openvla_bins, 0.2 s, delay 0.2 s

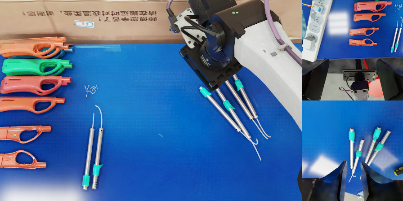R 130 -39 795, -9 18 98, 78 -60 18, 25. L -354 -40 552, 2 -11 99, 100 4 -1, 87. Camera 817, 0 -36 -93

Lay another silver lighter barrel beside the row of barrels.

129 136 140 120 132 126 71 128 128 128 128 128 128 255
